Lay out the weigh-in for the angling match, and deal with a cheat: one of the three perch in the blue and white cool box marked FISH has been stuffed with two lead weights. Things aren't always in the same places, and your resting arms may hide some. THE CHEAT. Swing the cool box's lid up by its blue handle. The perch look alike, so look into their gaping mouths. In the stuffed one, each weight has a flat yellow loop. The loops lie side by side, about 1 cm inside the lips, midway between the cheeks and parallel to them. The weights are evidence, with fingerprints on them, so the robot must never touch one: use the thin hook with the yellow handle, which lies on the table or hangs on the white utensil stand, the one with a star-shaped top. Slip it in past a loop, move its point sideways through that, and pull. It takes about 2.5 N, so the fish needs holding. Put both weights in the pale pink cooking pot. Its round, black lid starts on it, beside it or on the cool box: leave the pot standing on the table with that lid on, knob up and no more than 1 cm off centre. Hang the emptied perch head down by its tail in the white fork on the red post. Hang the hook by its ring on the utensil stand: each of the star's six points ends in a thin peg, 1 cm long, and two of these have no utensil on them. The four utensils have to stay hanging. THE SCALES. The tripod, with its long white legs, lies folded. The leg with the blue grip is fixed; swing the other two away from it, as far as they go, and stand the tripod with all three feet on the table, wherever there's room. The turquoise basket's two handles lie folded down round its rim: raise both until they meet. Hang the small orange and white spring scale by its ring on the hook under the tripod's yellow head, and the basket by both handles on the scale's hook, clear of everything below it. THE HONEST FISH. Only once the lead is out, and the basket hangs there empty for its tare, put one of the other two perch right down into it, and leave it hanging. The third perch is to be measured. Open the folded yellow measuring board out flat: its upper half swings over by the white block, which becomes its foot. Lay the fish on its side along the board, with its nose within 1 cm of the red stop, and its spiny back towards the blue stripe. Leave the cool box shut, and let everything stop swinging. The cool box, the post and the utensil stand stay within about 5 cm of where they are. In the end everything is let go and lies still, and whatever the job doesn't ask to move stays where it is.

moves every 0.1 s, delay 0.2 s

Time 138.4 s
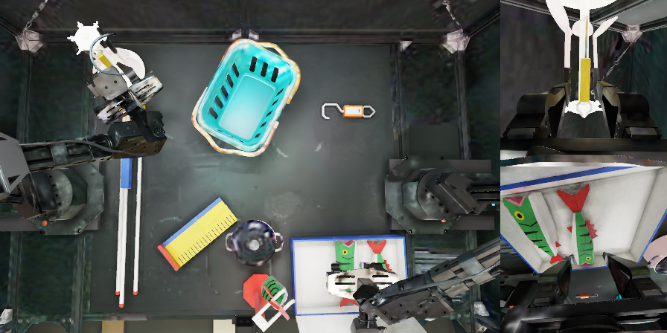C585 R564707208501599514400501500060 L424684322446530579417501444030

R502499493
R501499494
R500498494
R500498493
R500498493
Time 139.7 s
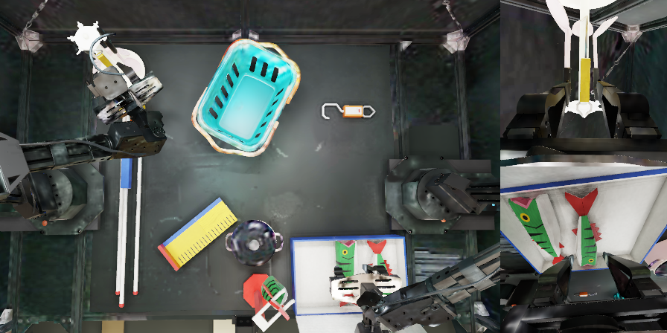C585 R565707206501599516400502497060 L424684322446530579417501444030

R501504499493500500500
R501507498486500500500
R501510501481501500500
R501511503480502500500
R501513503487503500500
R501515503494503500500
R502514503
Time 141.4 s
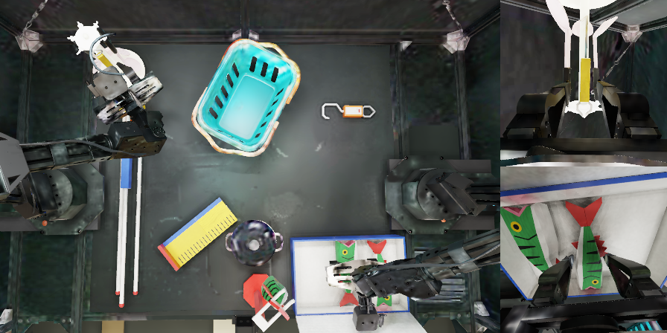C585 R566718204501600491400501497060 L424684322446530579417501444030

R502503504
R502503505
R502503504
R502503504
R502503504
R502503504
R502503505
R501502504
R501501503
R501501502
R500500502
R500500502
R500500502
R500500502
R500500502
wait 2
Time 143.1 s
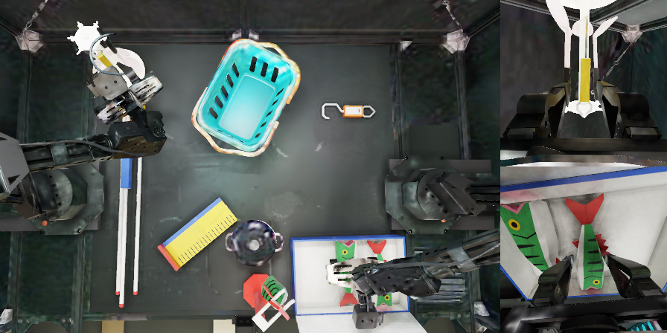C585 R566719205502600491400502497060 L424684322446530579417501444030

hold
hold
R501500500500500500476
R500500500500500500476
R500500500500500500485
R500500500500500500485
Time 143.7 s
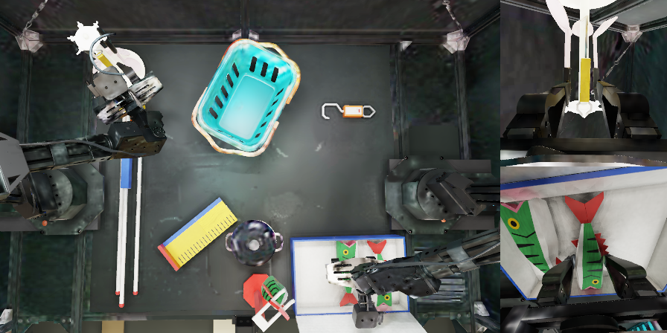C585 R566719205502600491400502497052 L424684322446530579417501444030

R500500500500500500485
R499485501 L508499489501505499531
R499470502499500501490 L516497477503509499531
R497458501 L522496469504513499519
R494466499498501502490 L515498476503509500500
R488468498494503505490 L514497475502509500500
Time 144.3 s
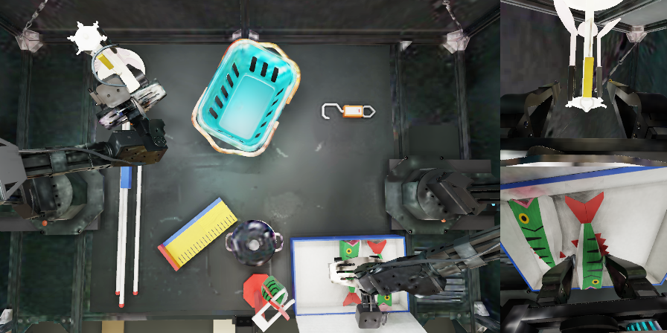C585 R567712207503600492400503497052 L430683316455529584413504451060

R481465498490505507490 L515497472503511501500
R478461497488505508490 L520496466503514500500
R477461498487506509490 L520496464503514501500
R478461499486506509490 L517496464503514501500
R478462499486506509490 L516496465503513501500
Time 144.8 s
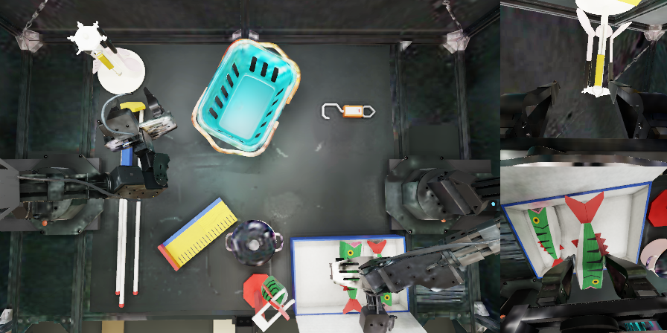C585 R562699207496598480400496503052 L439682303471525592405506469060

R479463501486506509490 L515496464503514501500
R479463502486507509490 L515496463504514501500
R480463503486507509490 L514496463503514500500
R480466504486507509490 L512497463503513501500
R480468504486507508490 L511497462503513501500
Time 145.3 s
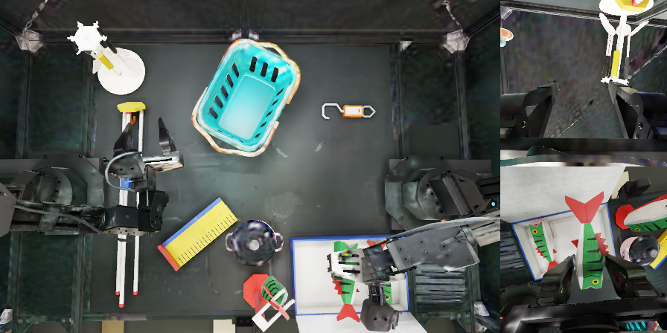C585 R555686209483591462402487513052 L447679287492521597401507491060

R480469504486507508490 L511497462503513501500
R479472505485507508490 L511498461504514501500
R478475506485508507490 L511499460503514500500
R478477506485508506490 L511498459503514500500
R478481506485508505490 L509499459503514500500
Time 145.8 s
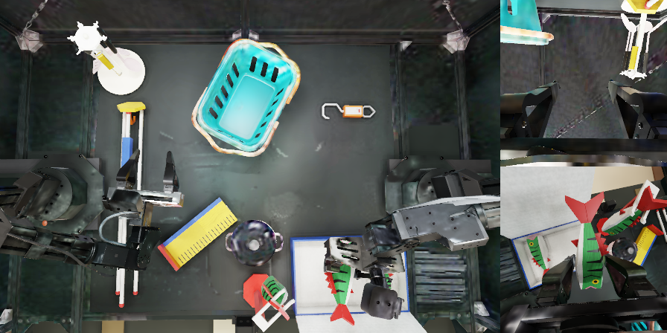C585 R548676211471580447405482525052 L453678270513517598401506512060

R476485506485507504490 L508499459503514500500
R476489507484507504490 L509499458503514499500
R474493507484508503490 L509499458503514499500
R474497508484508502490 L508499457503514499500
R474499507484507502490 L507500458503514499500
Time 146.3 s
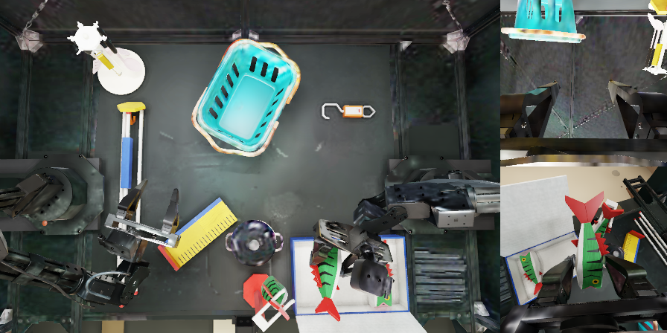C585 R538671214460564435409482538052 L457677252535513593406506534060

R471501509484508503490 L509501458503514499500
R470501509484508503490 L510501458503514499500
R470502509485508503490 L510501459503514499500
R467501509485508504490 L513502460503515499500
R464501509485508505490 L518503460503515499500
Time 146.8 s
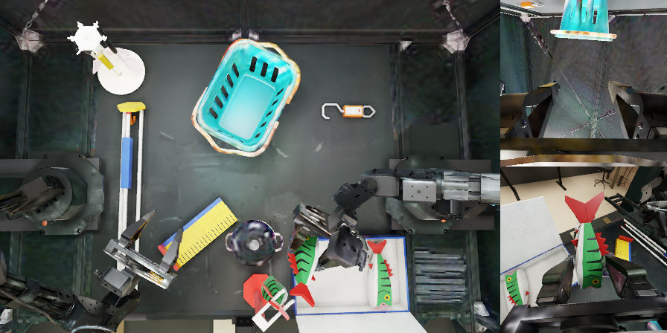C585 R526672218449547428415487551052 L461677234554509584416507554060

R464499509486508506490 L519503463504514499500
R461496508487508507490 L526502469505513500500
R458494507487508508490 L532502473506514500500
R457492506487508509490 L535501476506513500500
R456491505487508509490 L524501488504508500500
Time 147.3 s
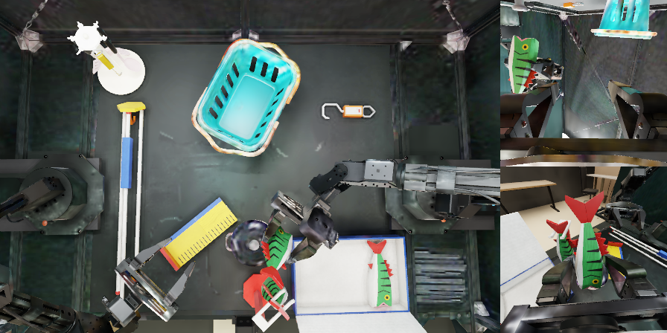C585 R512674221438529427422491562052 L471677218572503570430504572060

R455488502487508509490 L512501496502503500500
R458488500488507509490 L505501500
R471489496491504507490 L503501501
R476489493492502505490 L503501501
R477488492493502505490 L502501502
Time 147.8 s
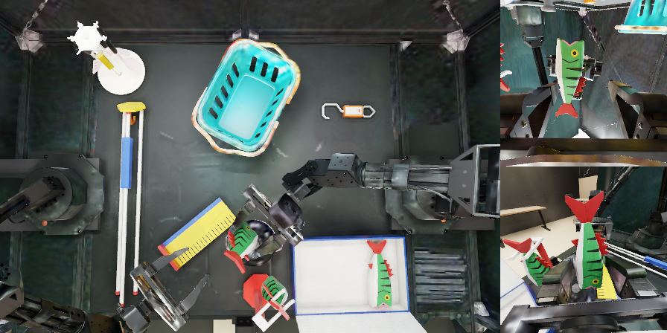C585 R495674224427511433432494573052 L476677215577501564436502577060

R478488491493501505490 L502501502
R482488491494501504490 L502501502
R485489492495500504490 L502501502
R488489492496500504490 L502501502
R489489493496500504490 L502501502
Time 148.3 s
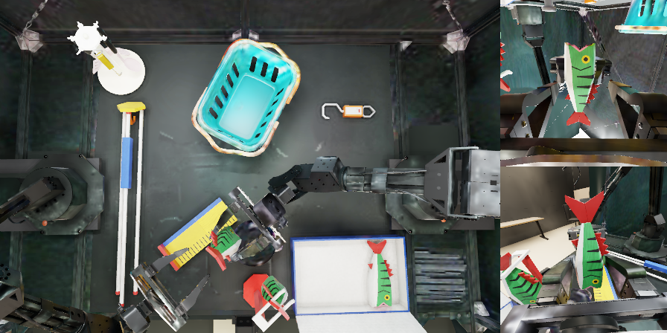C585 R487673224424504436435499576052 L476677215577501564436502577060

R490488492496500504490 L502501501
R490488492496500504490
R490488492497499504490
R493489492498499503490
R496489492498498503490
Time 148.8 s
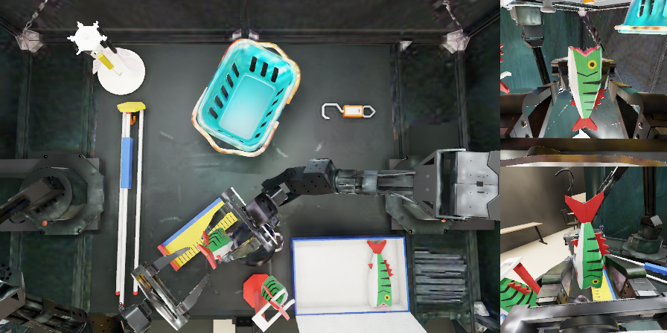C585 R483672223422500437437501578052 L477678215576501565435501576060

R498490492499498502490
R498490493499498503490
R498490493499499503490
R498490493499499502490
R499490493499498502490
R499490493499498502490
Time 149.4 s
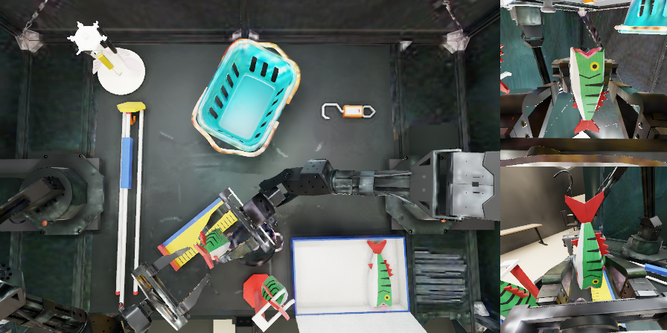C585 R482672223422499438438501578052 L477678215576501565435501576060

R499490493499498503490
R499490493499498503490
R499489494499498503490
R499489494499499503490
R498490494499499503490
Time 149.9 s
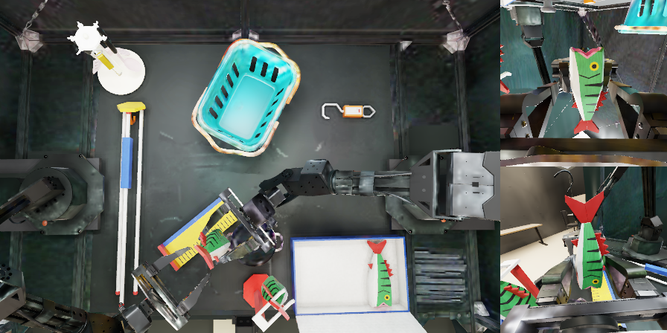C585 R482672223422499437437501578052 L477678215576501565435501576060

R499491494
R499490493
R499491493499498502490
R499491493499498502490 L506503507
R499491493499498502490 L513507512
R499490493499498502490 L511507513
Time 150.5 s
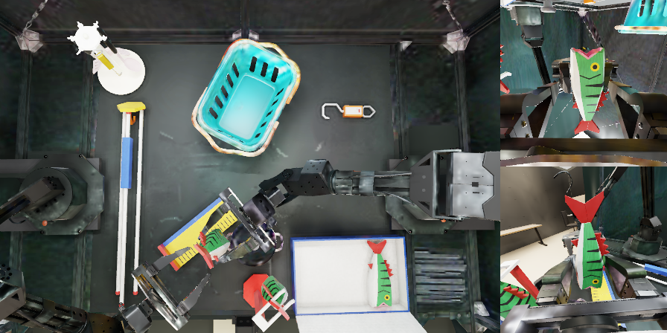C585 R482672223422499438438501578052 L477678215576501565435501576060

R499490493499498502490 L511505513
R499490493499498502490 L510503510
R499490493499498502490 L510503510
R499490493499498503490 L508502510
R498490494499499503490 L507502509
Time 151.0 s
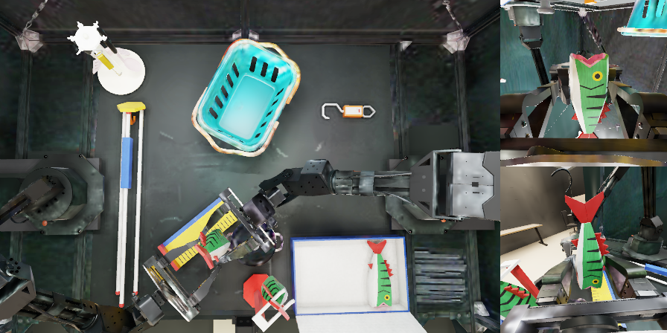C585 R482672223422499437437502578052 L483679220576501565435502576060

R498490494 L508501510
R498489494 L509501511
R498489494 L511501513
R498489494 L512501514
R498488494499499503490 L511500513
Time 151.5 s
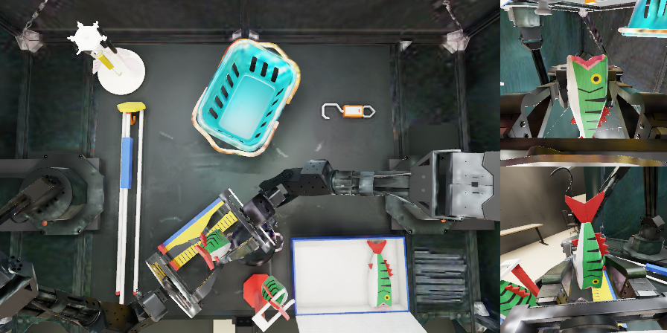C585 R482673223422499437437502578052 L484679221577501564436501577061

R498489496 L506501509
R499491495
R499491495
R500492495
R500492495
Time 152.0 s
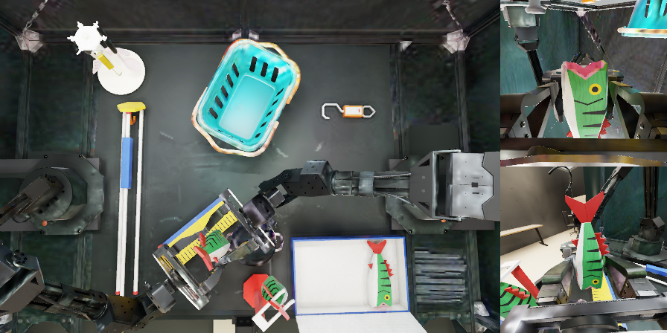C585 R482672223422498437437502578052 L487679225576501565435501576061

R500492495
R500492495
R500492495
R500493496
R500494497
R500495498
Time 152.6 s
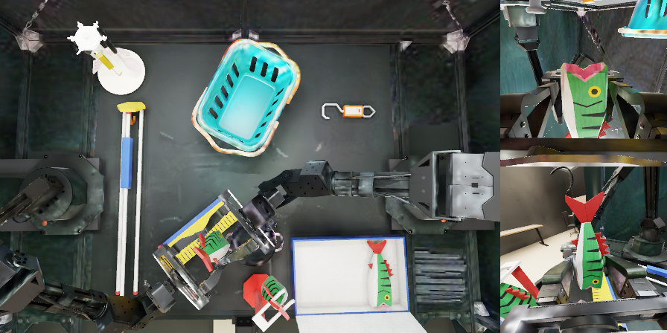C585 R482671222423498437437501577052 L487679225576501565435501576061

R500496499
R500496499
R500496499
R500496499
R500496500
R500496500
R500497500
R501497500
R501497500
R500498500
R501498499
R501497500
R500498500
R500498500
R500498500
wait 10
L499496498
L498494497
L497491496
L497489496
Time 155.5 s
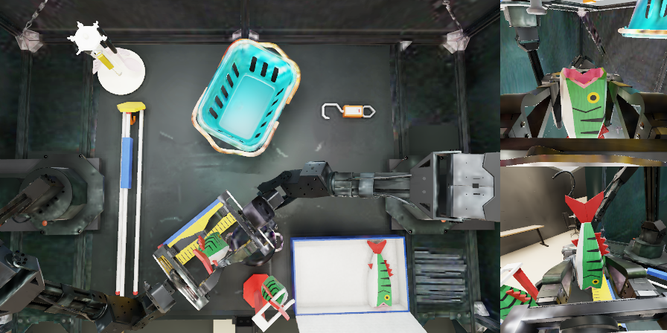C585 R482670222423497437437501577052 L487679224576501565435501576061

L498490498499499499477
L499492499499499499477
L500493500499499499487
L501493500499499499487
L501493500499499499487
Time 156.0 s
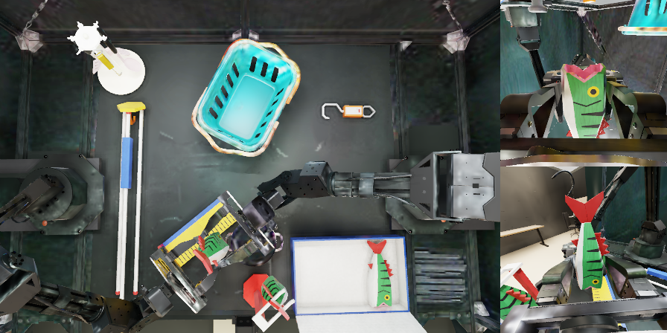C585 R482670222423497437436501577052 L486679223576501565435500576052

R500500500500500500514 L501493500
R500500500500500500509 L501493500
R500501500500500499507 L501493500
L501493500
L501493500
L501493500
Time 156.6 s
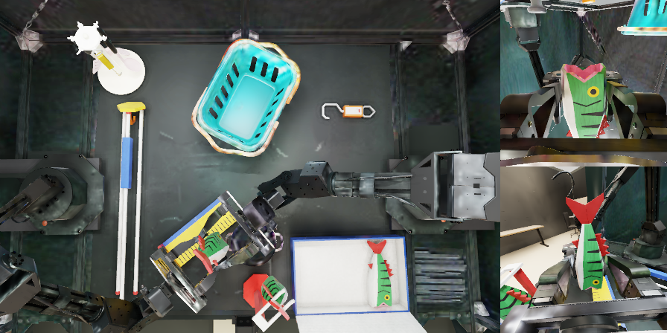C585 R482670221423497436436500577059 L486678223576501565435500576052

R512502510 L501493499
R523502519 L501495499
R532504527 L500498500
R534506531
R527511536500502498500 L499502501496500504490
R519514540501504498500 L498505501492500508490
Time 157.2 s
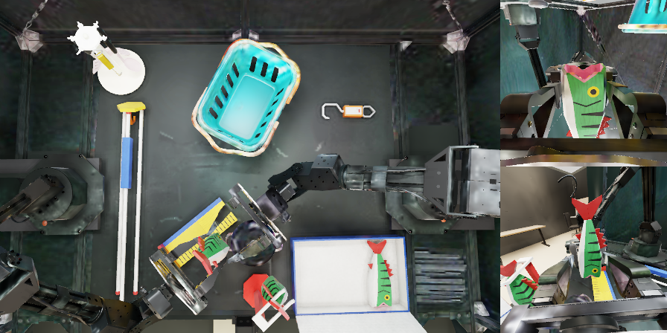C585 R491669227424496436436500576060 L486677223576501565435501576052

R514517544502505497500 L498508501490500510490
R510514533501504497500 L498507501493501507490
R510513533501503497500 L497508500493501508490
R512513535501503497500 L496509501493500510490
R514514542501503496500 L495510501491500511490
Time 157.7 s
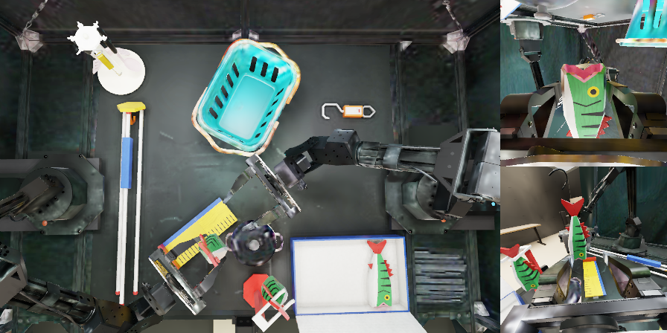C585 R496671242421499439439499579060 L485679223575516564435502576052

R511513534500503496500 L496508501493500508490
R511512533500503496460 L496508502493500508490
R512511535500502496460 L495509502493500510490
R513510542501502496462 L494510502492500512490
R509508536500503497481 L496508503494500509490
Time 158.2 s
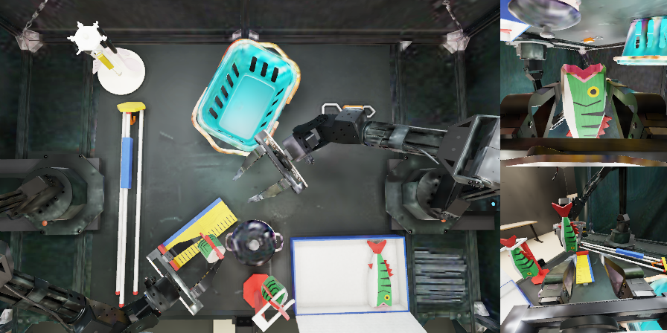C585 R500673256420502441441499580027 L483683221572534560436502577052

R510509534501502497493 L496508503493499508490
R511510535501501496500 L494509503492499510490
R512510543502502496500 L494511503491499511490
R510510536501502496500 L496508502493499508490
R510509535501502496500 L496508502493499508490
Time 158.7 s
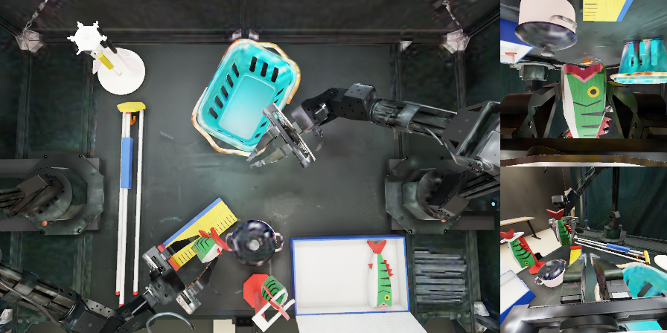C585 R504673272418506442442497582006 L479686221566552555436501577052

R511509536502502496500 L495509502493500510490
R514509542502502496500 L494510502492499511490
R511509535501502496500 L497507502493499508490
R512509535502502496500 L497507501492499508490
R513509536503502495500 L496508500492499509490
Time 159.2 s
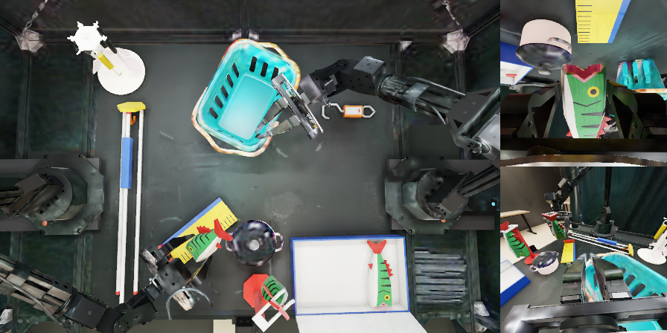C585 R508674287418512445444494582006 L476690221557566549436499577052

R515509542503503494500 L495509501491498510490
R513509535502503496500 L497507501493498507490
R513509534502503496500 L498507501492499507490
R514510536503503495500 L497508500491499509490
R516510542503503494500 L496509501490498510490
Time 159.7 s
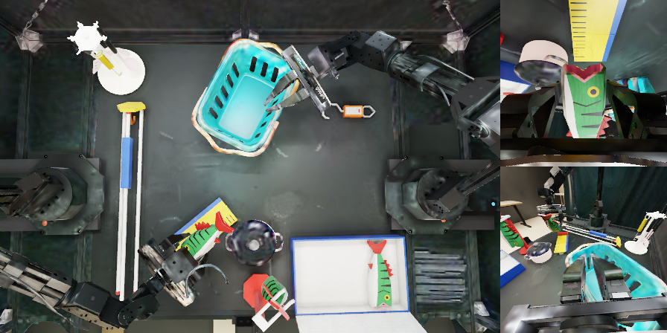C585 R513674300418520447444491583006 L473693221547577542435498576052

R514510534502503495500 L498506501492498507490
R514511534502503495500 L498506500492498507490
R514512537502503494500 L498507499491499508490
R516512542503503493500 L497509499490498510490
R514511534502503495500 L499506500492498507490
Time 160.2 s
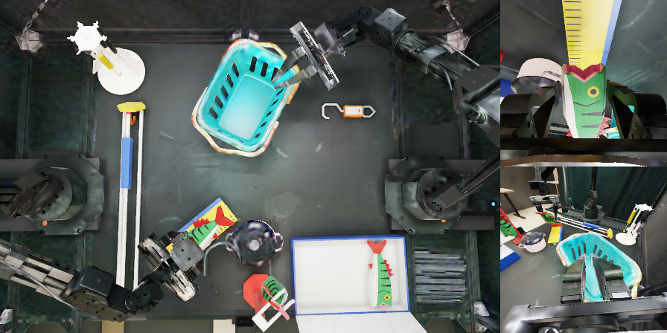C585 R518676314418529450446489583006 L470697221535588532435498576052

R513513534502503495500 L499507500491498507490
R512515537501503494500 L499508499490498508490
R514518542502503493500 L498509499489498509490
R513514533501503494500 L500507499492498506490
R509520532500503494500 L500508498492498506490
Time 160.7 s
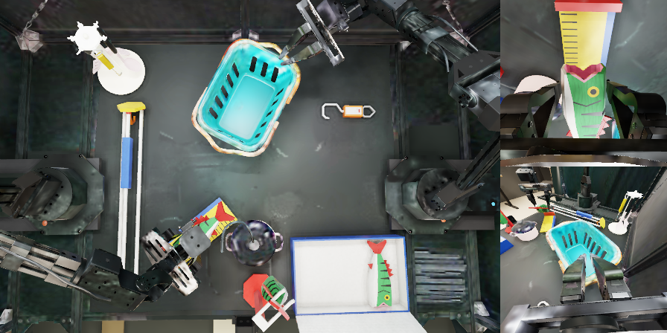C585 R522679329420539454447488584006 L467700221522595520435499576052

R504525533499502493500 L498511497491499508490
R502530537498501492500 L497514498490499510490
R504523528498501494500 L500511499492498507490
R499525520497501495500 L499511499493498507490
R494527515496501495500 L499511497493499507490
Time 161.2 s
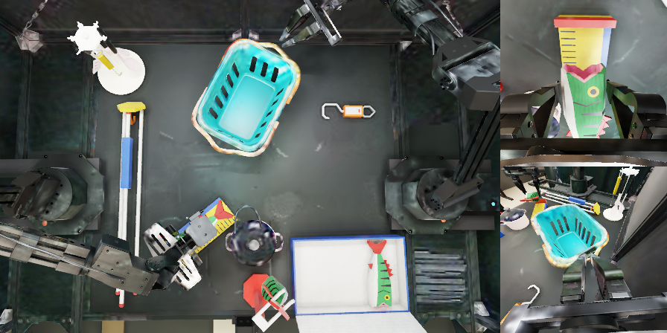C585 R523686342424547456446493584006 L465703221511599509435500576052

R492529512495500495500 L498512497494499507490
R491525507495499496500 L500510498495499506490
R491521504496498497500 L500509499495499505490
R493517503497499498500 L501508499496499504490
R495513502 L502506500497499503490
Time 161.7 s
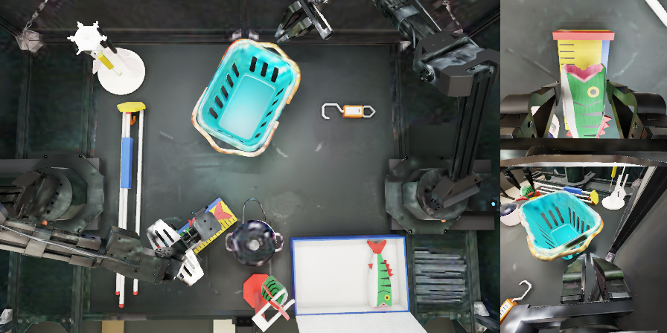C585 R520695346427550453446500584006 L463707219501600500436501577052

R498512501 L503504500
R499512500 L504503500
R499512500 L504504501
R500512500 L504503501
R499514499 L503502501
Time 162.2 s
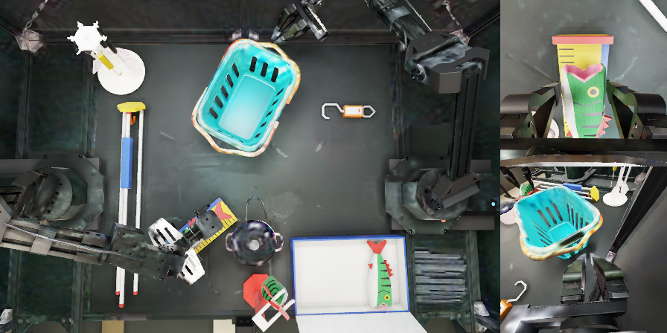C585 R519699347428550452446502584006 L462708219499600498437501577052

R499513499 L503501500
R499511499 L503502501
R499508498 L503501500
R499507498 L503502501
R499507498 L503502501
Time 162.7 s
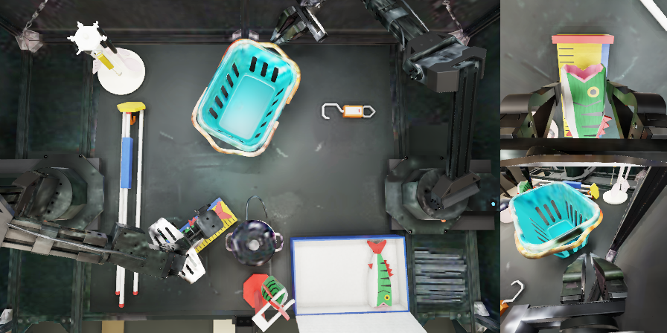C585 R519701347428550452446501584006 L463708219499600498436501577052

R500507499 L503502501
R500507499 L503502501
R500507499 L503502500
R500506499 L502501500
R500506499
R500504499
R500503499
R500502499
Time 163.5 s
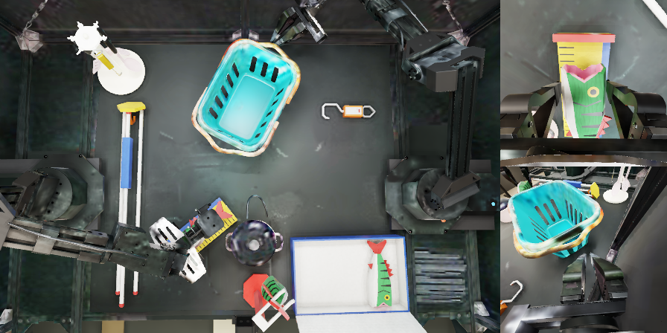C585 R519702347428550452446502584006 L463708219499600498436501577052

R500502499
R500502499
R500502499
R500502499
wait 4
R506487496498507496500 L498505497
R512474492497513494500 L495511494
R510469495499511496500 L493511494
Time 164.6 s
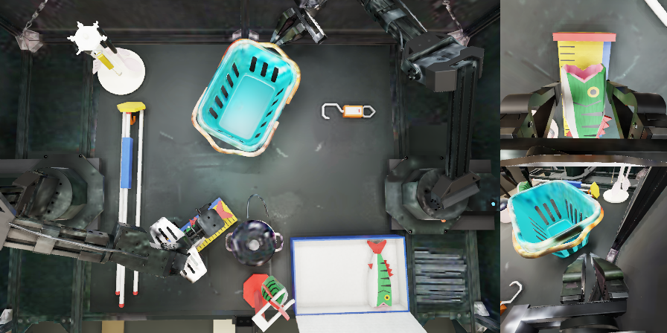C585 R519704346428550452447505585006 L464708219499600497436502577052

R512463496500513496500 L489513493
R515465496499515495500 L488513492
R514467497500513495500 L488512494
R511474498499515495516 L488510494
R509480499498518493516 L488509495
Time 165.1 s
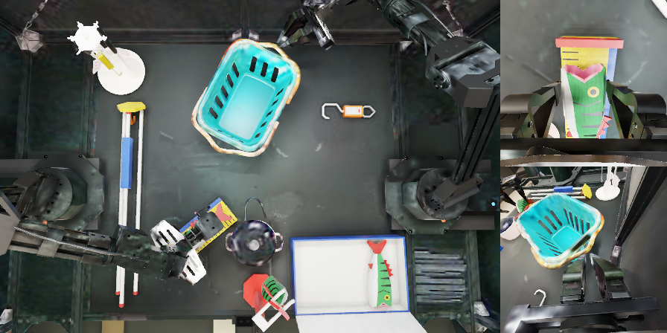C585 R523692342425555464465512593006 L463712217500600497435502576052

R504485501498520492509 L487508494
R499491501499520492500 L486508494
R494496499498519492500 L488506496
R493497498498519492500 L490505496
R494498499498519492500 L490505496
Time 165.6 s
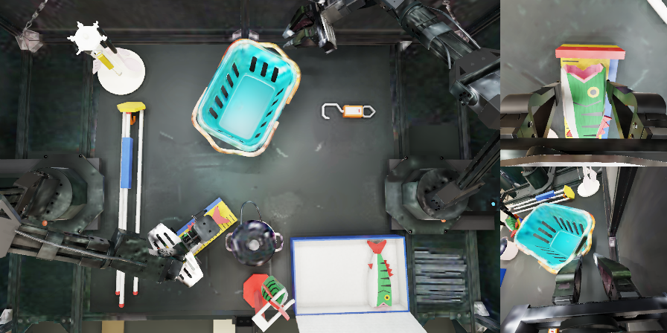C585 R524689341424563483496521598021 L461714215501600497435503576052

R494496500499519492500 L490505496
R494496500499519492500 L490505496
R494497500499519492500 L490505496
R494497500499518492500 L490505496
R494497500499518492500 L490505496
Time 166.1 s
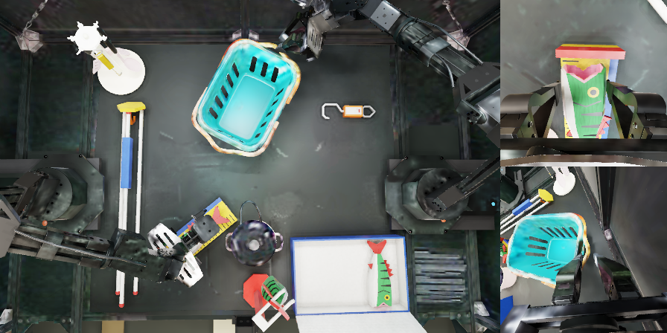C585 R521691340432573501529526592021 L461714215501600497435503576052

R497496501501511495500 L490505496
R500494502503504498500 L490505496
R502493504503501500500 L490505496
R502493504 L490505496
R502493504 L490505496
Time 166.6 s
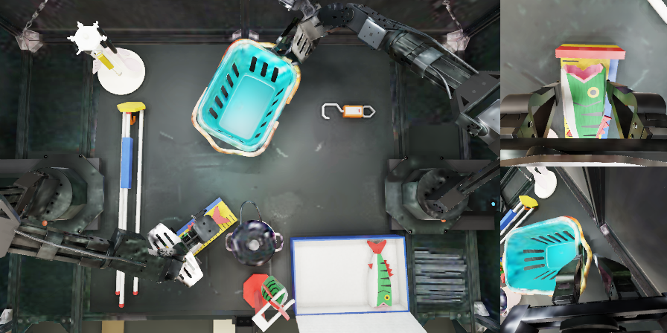C585 R519692339439578509544525586021 L461714215501600497435503576052

R502493503 L490505496
R502493503 L490505496
R501494503 L490505497
R501495503 L491505498
R501495503 L491504498
R501495503 L491504498
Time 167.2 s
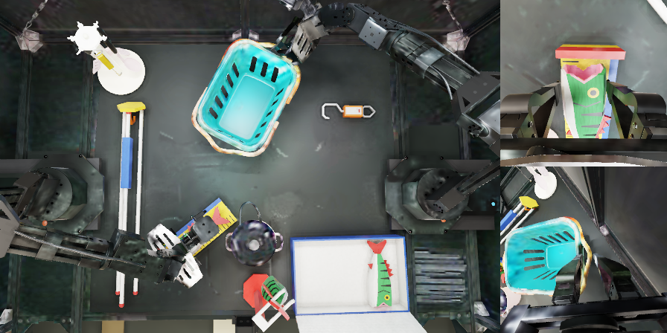C585 R519691340438578510544524587021 L461714215501600497435503576052

R502495503 L491504497
R501496502 L491504498
R501498502 L491504498
R501498502 L491504498
R501498502 L491504498
R501498502 L491504498
R501498502 L491504498
R501498502 L491504498
R501498502 L493504499
R501498502 L494504500
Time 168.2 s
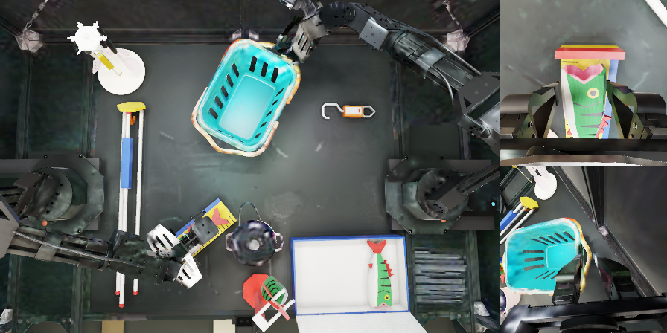C585 R519691340438578510544524587021 L460714214501600497435503576052

R501498502 L494504500
R500499502 L494504500
L494504500
L494504500
L495503500
L494503500
L495503500
L495503500
L495503499
L495503500
L495503500
L495503500
L495503500
L495503500
L495503500
R499506501 L496501499
R497510502 L497498498
R497513502 L497497498
R497515501 L498498498
